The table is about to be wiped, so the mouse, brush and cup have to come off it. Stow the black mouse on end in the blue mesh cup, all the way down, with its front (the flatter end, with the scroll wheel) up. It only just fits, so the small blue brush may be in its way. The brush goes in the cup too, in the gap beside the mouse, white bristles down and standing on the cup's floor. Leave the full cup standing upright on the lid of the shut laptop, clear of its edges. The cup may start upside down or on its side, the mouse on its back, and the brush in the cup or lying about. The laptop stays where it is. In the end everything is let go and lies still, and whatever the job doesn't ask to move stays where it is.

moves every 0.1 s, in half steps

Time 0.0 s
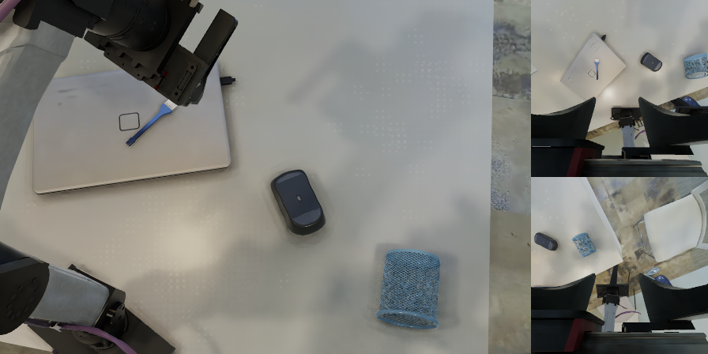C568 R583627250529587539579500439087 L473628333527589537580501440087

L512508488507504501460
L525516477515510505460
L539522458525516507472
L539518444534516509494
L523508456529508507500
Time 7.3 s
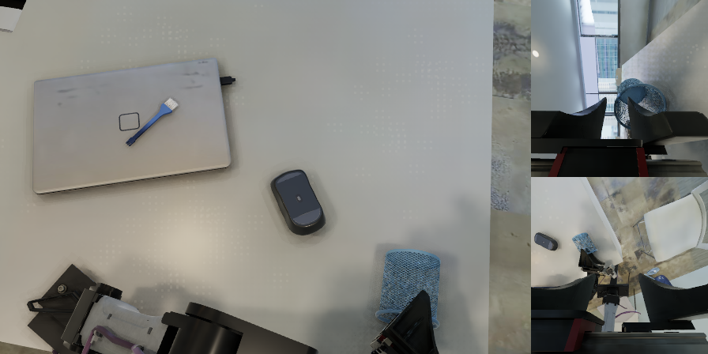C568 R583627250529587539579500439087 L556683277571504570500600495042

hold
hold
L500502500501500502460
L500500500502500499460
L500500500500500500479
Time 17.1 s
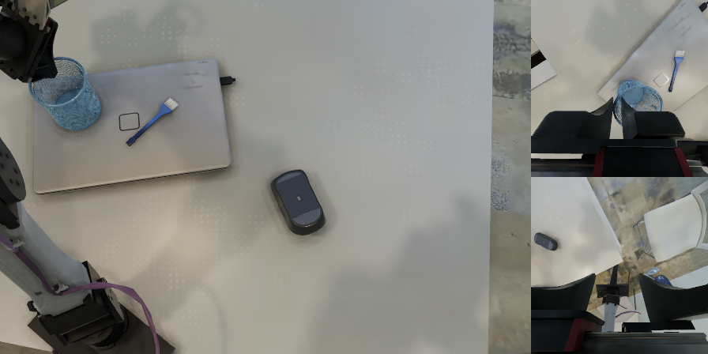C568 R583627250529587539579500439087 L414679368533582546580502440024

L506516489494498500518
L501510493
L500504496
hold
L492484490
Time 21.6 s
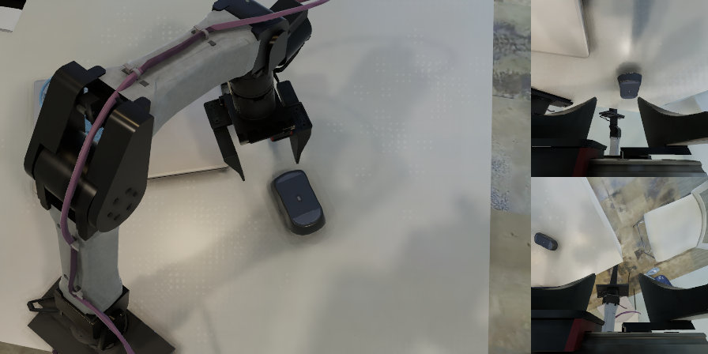C568 R583627250529587539579501439087 L501684328507599485594498534083

L535502505496490495500
L530502505496492495500
L529500507498494494500
L529500507498494494500
L529500507498494496500
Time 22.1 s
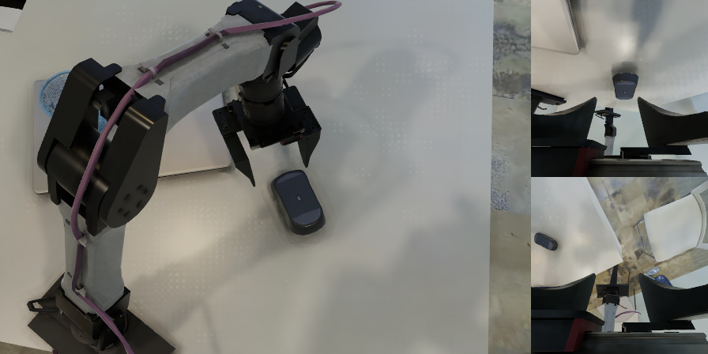C568 R583627250529587539579501439087 L505687326507598482593500537084

L526498506500496496500
L521496509500496496500
L516494508
L513494510
L513494510
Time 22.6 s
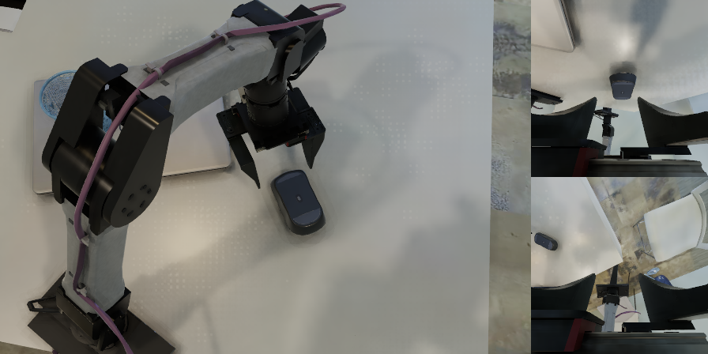C568 R583627250529587539579501439087 L506687326508598482592500539084

L513494510
L511494511
L509494507
L504496505
hold
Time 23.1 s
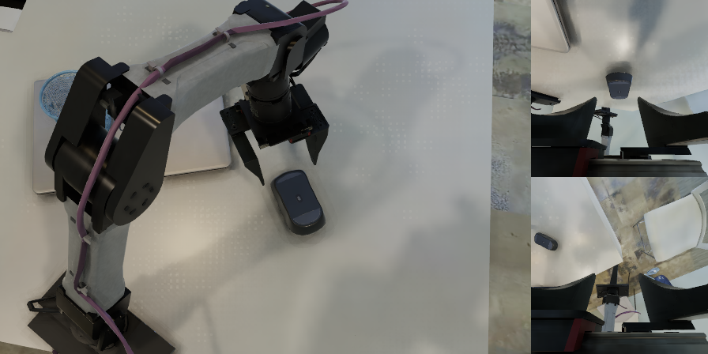C568 R583627250529587539579501439087 L508686327510598483592498539084

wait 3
L503510501
L504518500497500499500
L507534495
L509546490
L503554481
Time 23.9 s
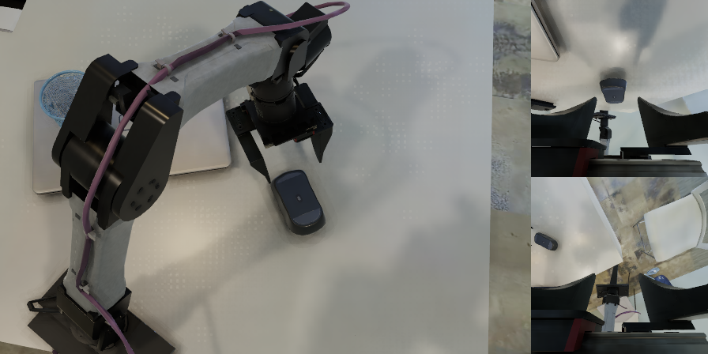C568 R583627250529587539579501439087 L510690329513598484592495539084

L498558470491500504500
L494554470491500504500
L492546475493500505500
L489538479493500505500
L490532481493500505500
